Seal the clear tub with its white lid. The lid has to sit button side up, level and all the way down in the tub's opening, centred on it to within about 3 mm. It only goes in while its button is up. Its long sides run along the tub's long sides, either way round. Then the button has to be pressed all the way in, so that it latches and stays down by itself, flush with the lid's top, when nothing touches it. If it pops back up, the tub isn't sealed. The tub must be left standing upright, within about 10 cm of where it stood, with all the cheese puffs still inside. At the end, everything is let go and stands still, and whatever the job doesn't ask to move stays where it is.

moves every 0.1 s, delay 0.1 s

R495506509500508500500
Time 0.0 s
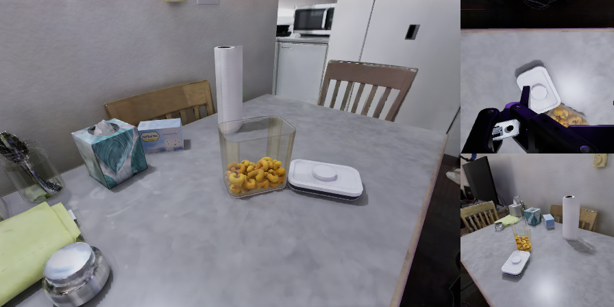C531 R574501325500600498431499428088e661421244

R490511519500515500500
R486519527500522500500
R484524532500525500500
R482528532500527499500
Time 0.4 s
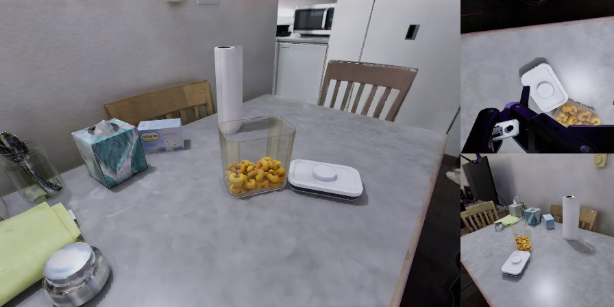C531 R573505329499600499421499438088e657420246

R481529531500528500500
R481529529499528500500
R481529528499528500500
R482530527499528500500
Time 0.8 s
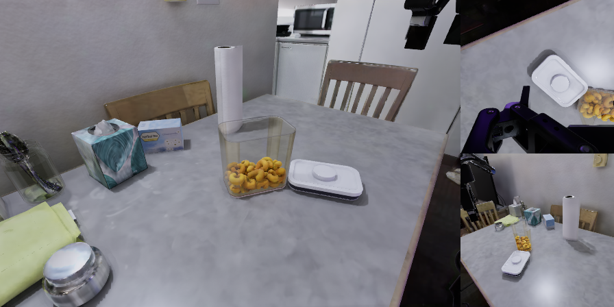C531 R569515337500600500408500461088e649417252

R482531526499529500500
R483533524499529501500
R483534524500529501500
R484535522500528501500
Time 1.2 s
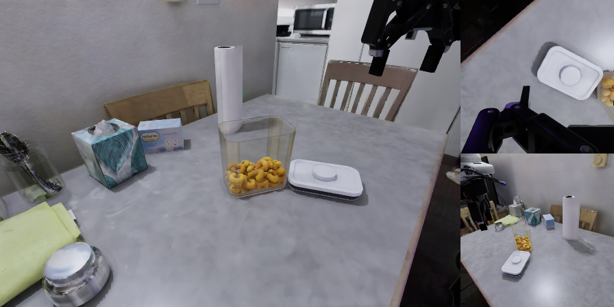C531 R566525343500600500401500488088e641416260

R485535521499528500500
R486536520499528500500
R487537521500529500500
R487538521500529500500
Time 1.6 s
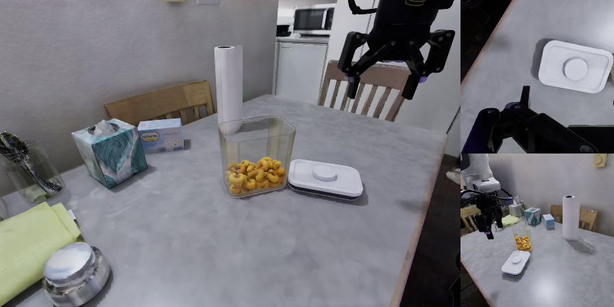C531 R563536348500600500401500516088e634416269

R489538520500528500500
R490539519500528499500
R491539518500527499500
R491539517501527499500
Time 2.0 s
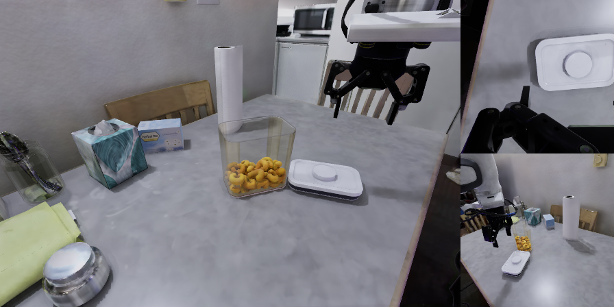C531 R560548351499600499410500543088e627418278

R492536515501525499500
R493529513501520499500
R494524511500513499500
R495519511500507500500
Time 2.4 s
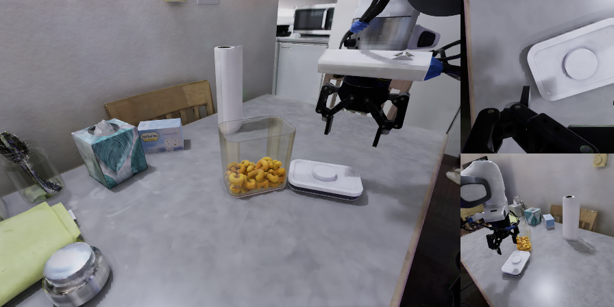C531 R559559353500600499422500563088e622421286

R496516510501504500500
R497513510501503500500
R498511509
R498510509
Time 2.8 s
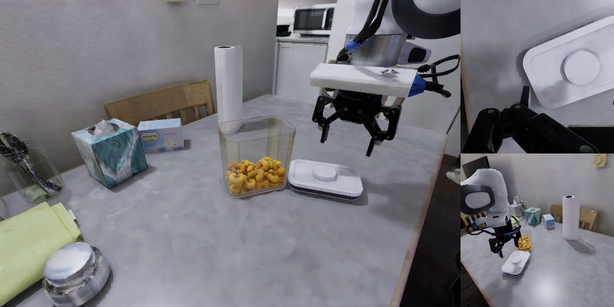C531 R558564354500600499425500566088e620423290

R499509509
R499510509
R499509509
R498506508
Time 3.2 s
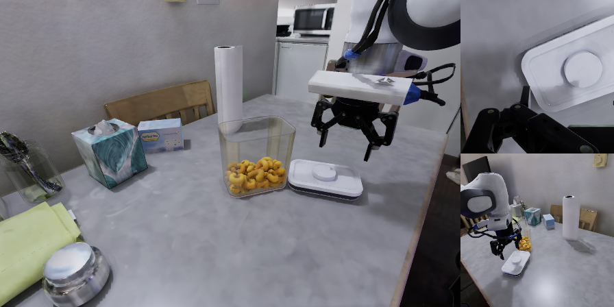C531 R558567354499600499425500566088e618424292

R498503508
R498500508
R498499508
R499499507
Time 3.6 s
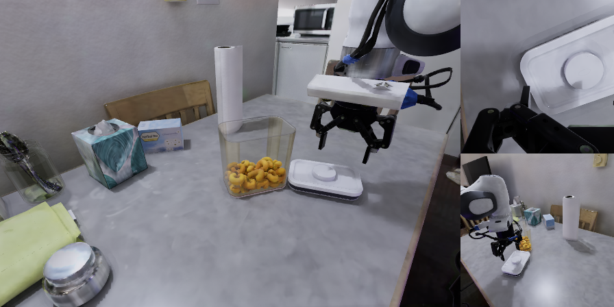C531 R558569354499600499425500566088e618424293

R499500506
R500500504
R500501502
hold
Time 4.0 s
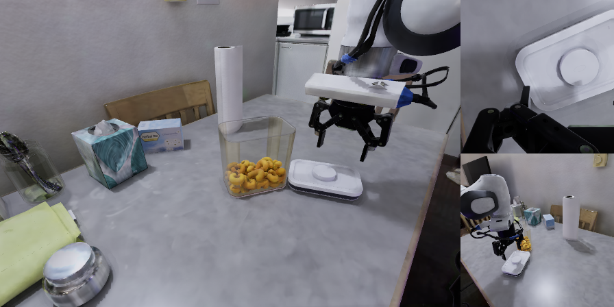C531 R558568356500600500425500567088e617425293

hold
hold
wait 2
R492508500500502500500
R484517501
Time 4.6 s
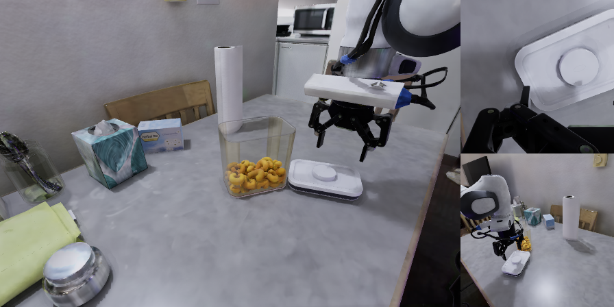C531 R558569356500600500426500567088e617425294

R481527501500503500500
R481534500
R486533500
R491529501
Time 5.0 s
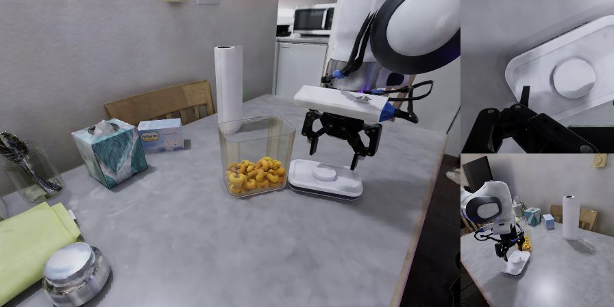C531 R554575356500600500427500569088e613428298

R495519503500501500460
R496509503501501500460
R497503502501500500460
R497499501501500500460
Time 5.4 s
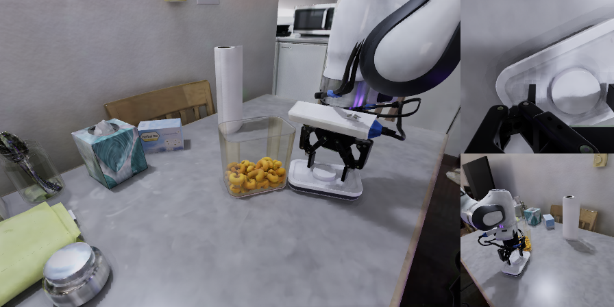C531 R553581357500600499428501569072e610432302

R497499499501500500460
R498499499501500500460
R499500498500500500460
R499500498500500500460
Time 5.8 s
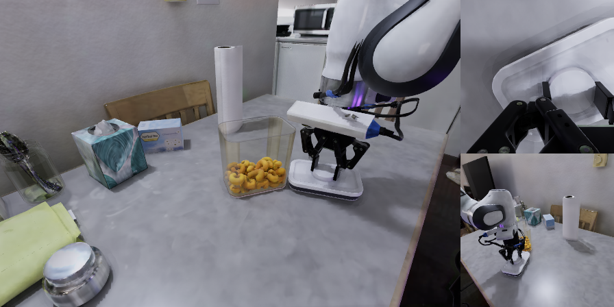C531 R552581357500600500428500570050e610432302

R499500498500500500460
hold
hold
hold
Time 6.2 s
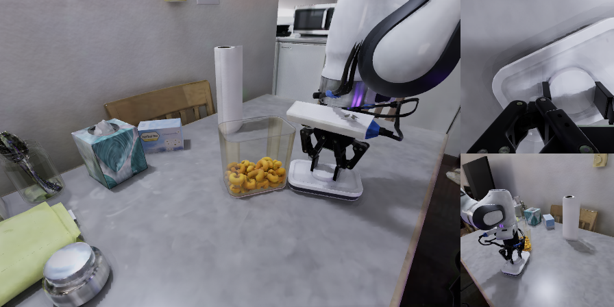C531 R552581357500600500428500569050e609432302

hold
R509486498
R516473495
R522450493
R527430491
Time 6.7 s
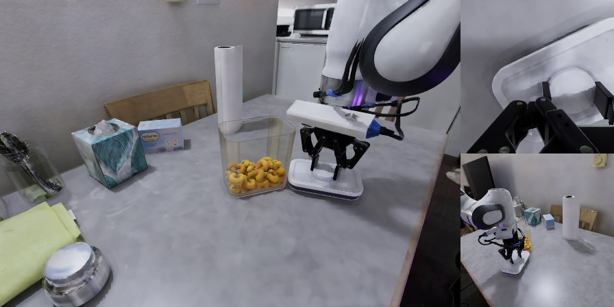C531 R553580357500600501428500570050e611430300

R526415490
R521431489
R518431488
R512431488498496501490
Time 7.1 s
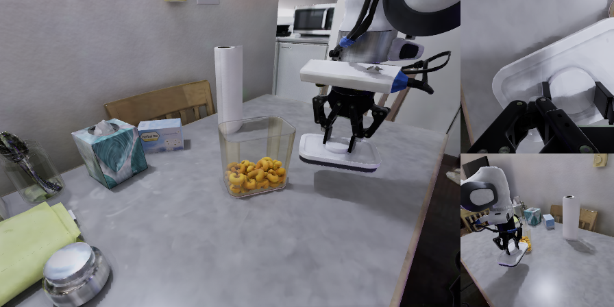C531 R557560357501600502429499571050e620423289

R506425491498494501490
R492422497498487501490
R479421502498481501490
R466441506498480501490
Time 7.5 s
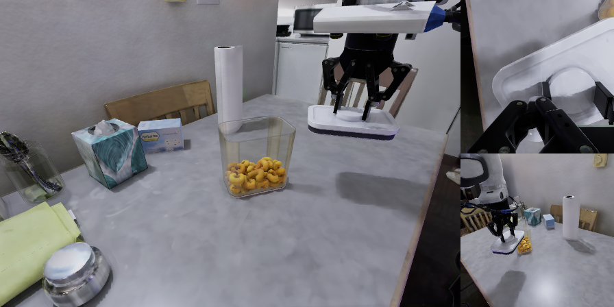C531 R557541356501600502425499566050e627418279

R458461508497481501490
R454479510497482500490
R465491509496486500490
R463500512496486499490
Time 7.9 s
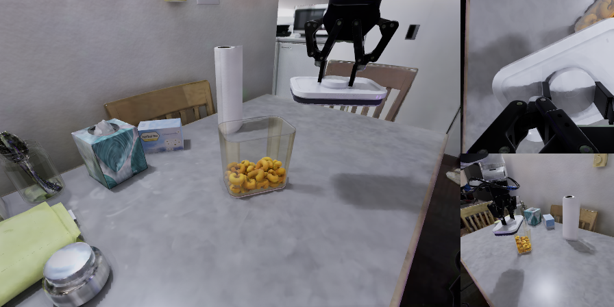C531 R546528358499600503415498552050e626418278

R461504515496485499490
R456505517497484499490
R464503515498487499490
R463505515498486498490
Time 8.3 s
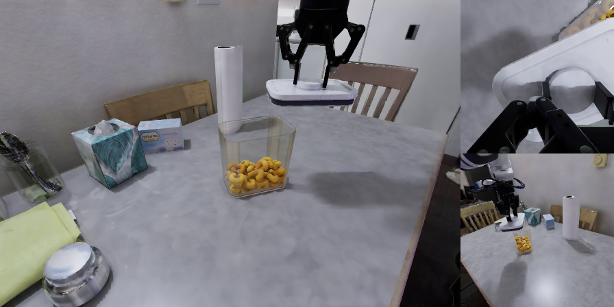C531 R535530361499600502409498541050e619421285

R463506516498485498490
R462507516498485498490
R466506515498486499490
R471507514498489499490
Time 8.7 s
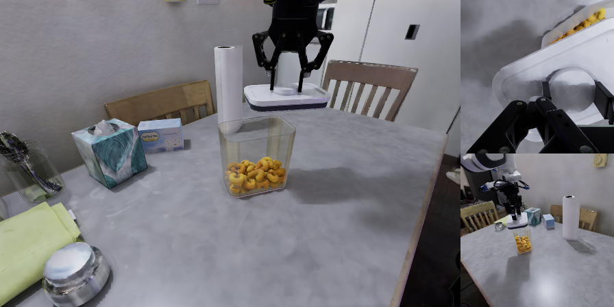C531 R525533364499600502405498530050e613426291

R477506512498491499490
R481504511498493498490
R484502509498494498490
R487500507499495499490
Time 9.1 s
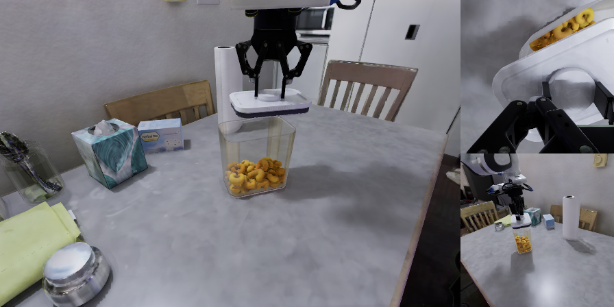C531 R518536366499600501403499524050e608430296

R489499507499495499490
R490499506499495499490
R490499506499495499490
R491499506498495499490
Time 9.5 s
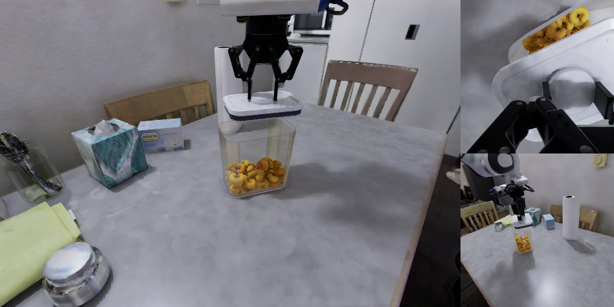C531 R515538367499600501403499522050e605432298

R493498505498496499490
R496497504498496499490
R498495503499497499490
R499494502499497499490
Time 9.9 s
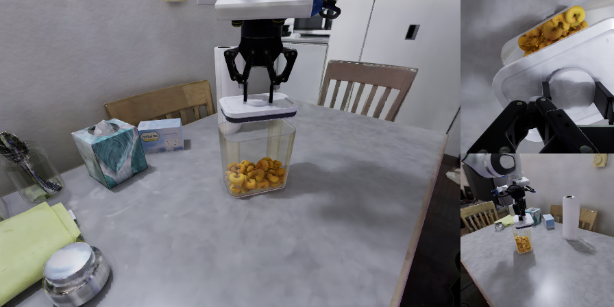C531 R513539368499600501402499521050e604434300

R500494502499497499490
R500494502499497499490
R500495502
R500497502
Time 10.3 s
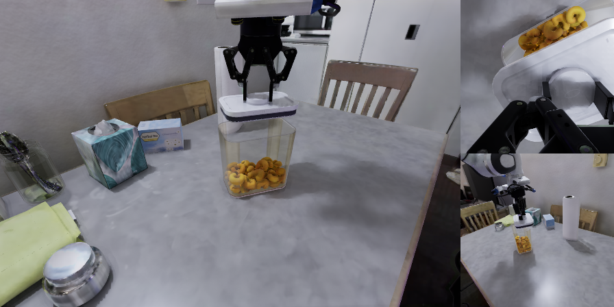C531 R513538368500600501402500520050e604434300

hold
hold
hold
hold
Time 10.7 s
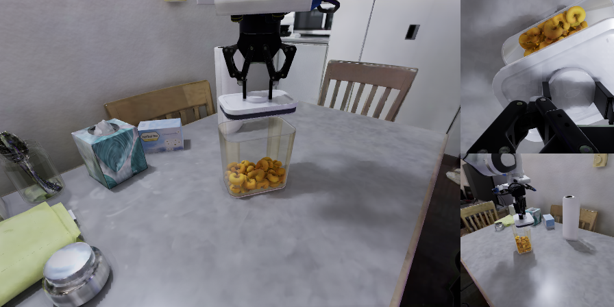C531 R512538369500600500402500519050e603434300

hold
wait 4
R498501491
R495504482500498500490
R494508478
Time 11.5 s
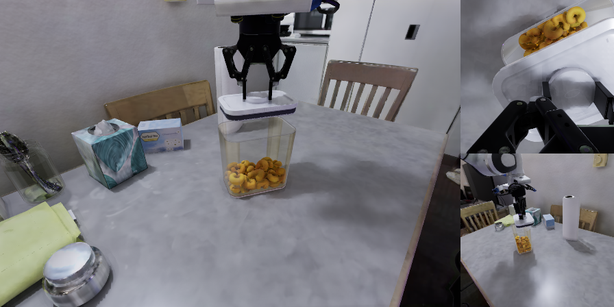C531 R512538368500600500402500518050e603434300

R496513477
R499514484
R501514491
R502512496
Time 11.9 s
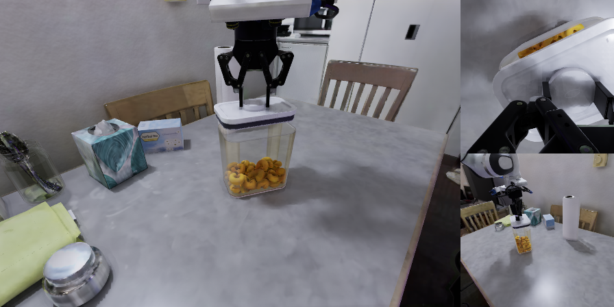C531 R510540363501600498401501515050e603434300

R501512498502502501490
R501511499502502501490
R501511499502502501490
R501511499502502501490
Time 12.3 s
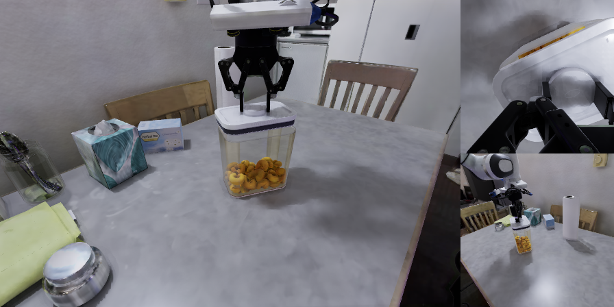C531 R511543362501600498401501514050e602435300

R501511499502502501490
R502512499502502501490
R502512499502503501490
R503512499502503501490
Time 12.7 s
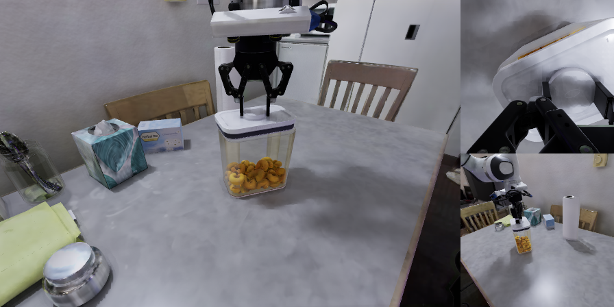C531 R510545362501600498401501514050e602435300

R504514499502503501490
R504515498502502501490
R504517497
R505517496
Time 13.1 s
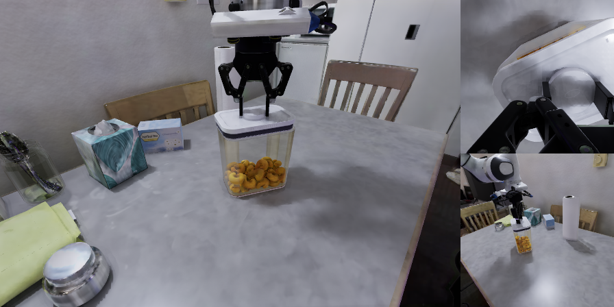C531 R510545363500600499401500514050e602435300

R505516496
R504514496
R502509499501503501490
R502505500502503501490
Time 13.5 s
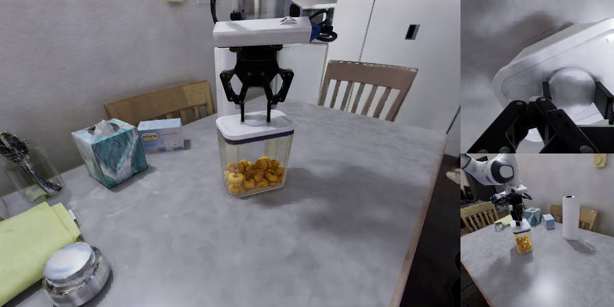C531 R511548362501600498401501514050e602435301

R502503500502503501490
R502502499
R502501498
R503500498
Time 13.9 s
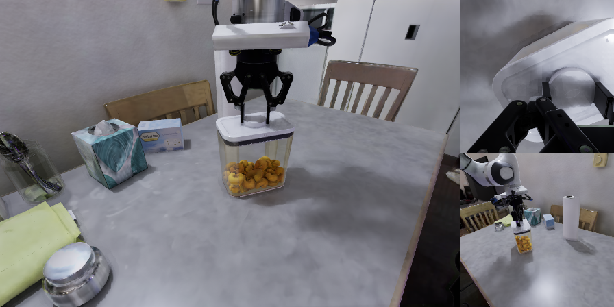C531 R511549362500600499401500516050e601436301

R502500497
R502501497
R502501498
R502501499
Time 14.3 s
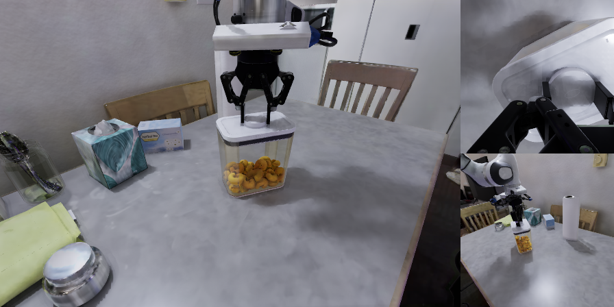C531 R511549362500600500401500517050e602435300

hold
hold
hold
hold
R501501500500499500514
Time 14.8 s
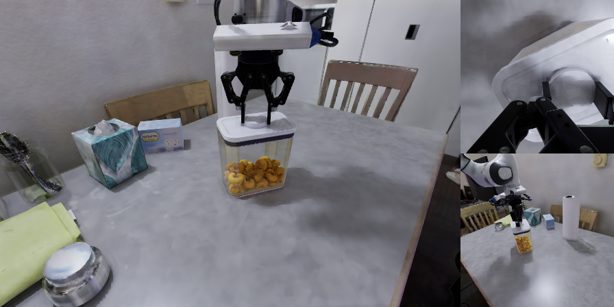C531 R511549362500600500401500517050e602435300

R501501500500499500510
R501501500500499500510
R500500500500499500506
R498498501
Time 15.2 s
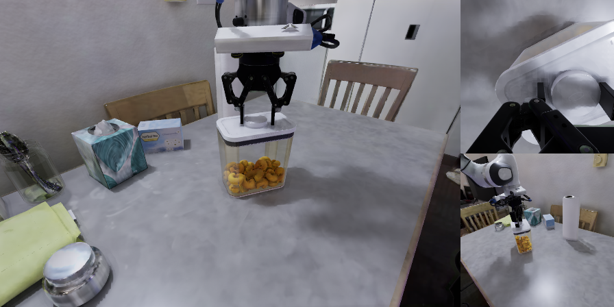C531 R512550361500600500401500517060e602435300

R498497502
R498497502
R498497501
R498498501
R498499501
hold
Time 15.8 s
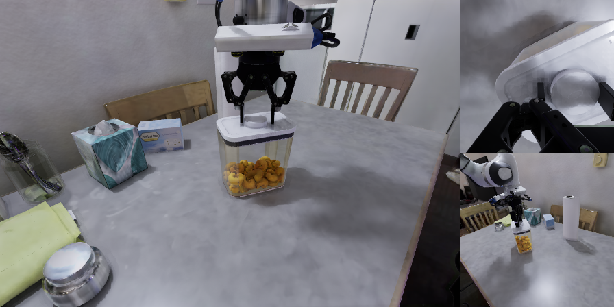C531 R512549362500600500401500516060e602435300

R499490500499500500510
R499480500499500500510
R498478499499500500508
R499479497
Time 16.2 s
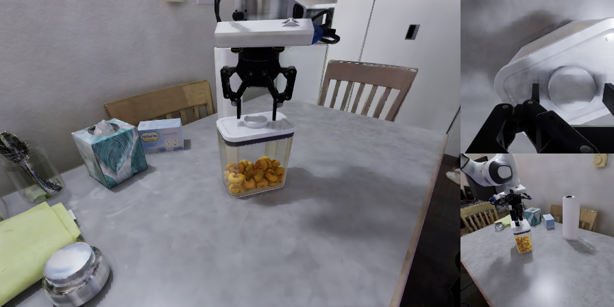C531 R511547362499600501401499516070e602434299

R500486496
R500493495
R500498495497501499482
R499501495497501499482
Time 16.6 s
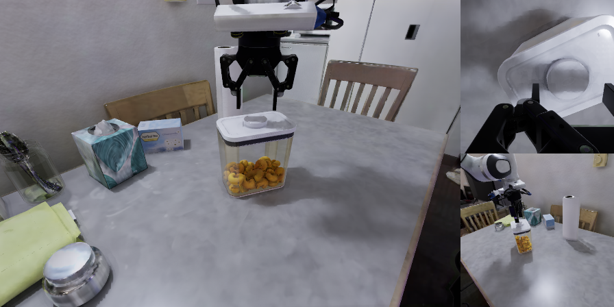C531 R511542363499600502401499516068e604433298

R499502495497501499466
R498503496498501499476
R497504497498501500466
R497505498498501500476
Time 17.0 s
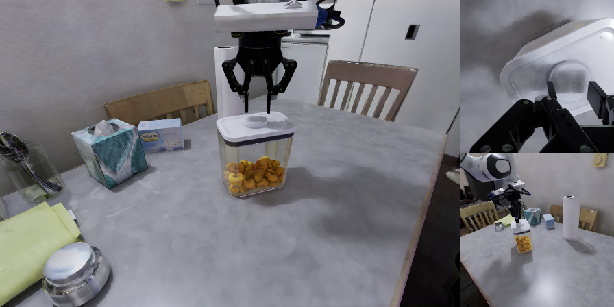C531 R512542362500600501401500516036e603433298

R497508498498501500468
R497511498498501500477
R497515498498501500486
R497517499499501500495
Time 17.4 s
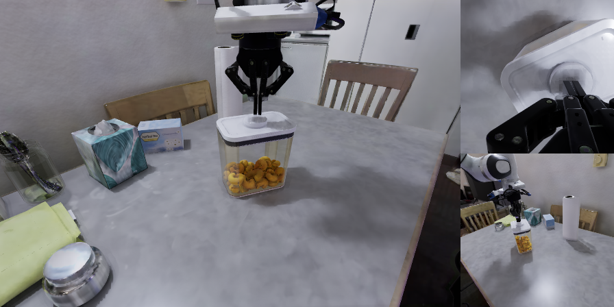C531 R512543362501600501401500516002e603433298

R496515499
R495514500
R495514501
R495514501
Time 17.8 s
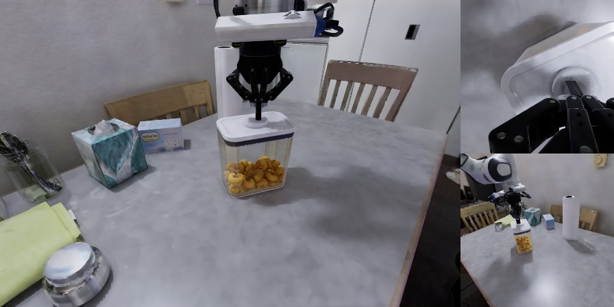C531 R512546361502600500401502516000e603434299

R495515501
R495517501
R495518501
R495518501
R495519501
R495519501
R495519501
R495519501
R495519501
R496517501
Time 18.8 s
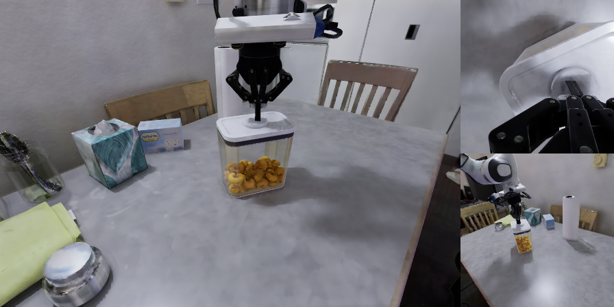C531 R512547361501600500401501515000e602434299

R497513501
R498508500
R499503500
hold
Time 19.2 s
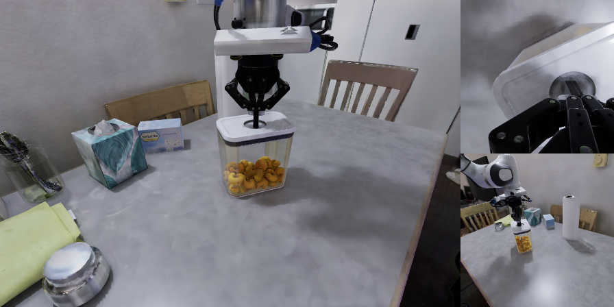C531 R511550361500600500401500516000e601435300

R499493500
R499484500
R500470500500501500520
R500457500500501500520
R502443499500501500540
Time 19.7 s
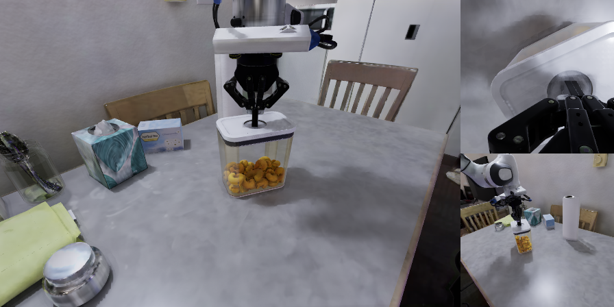C531 R510549362500600501401500516006e601435300

R504433498499501499540
R505430496499501499540
R505431495498501499540
R506448494498500499540
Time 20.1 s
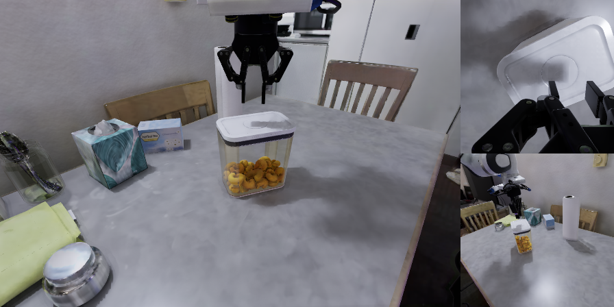C531 R510535363499600502401499516040e604432297

R506465495498500499540
R506478495498500499534
R505484495498500499526
R505485495498500499518
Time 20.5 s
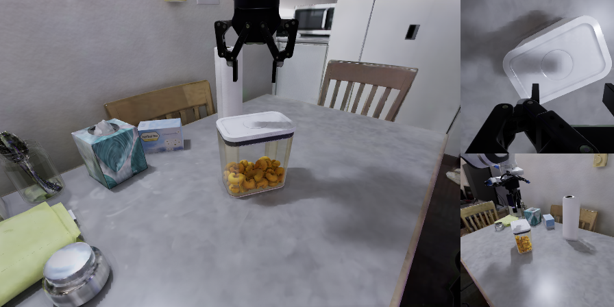C531 R510528363499600502401499517074e605430295

R505485495498500499509
R504485496
R504487497
R503492498
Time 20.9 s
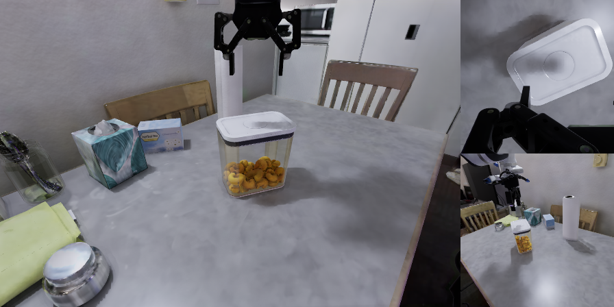C531 R510526362500600500402500518088e606430295

R502497499
hold
R501503501
R501503501
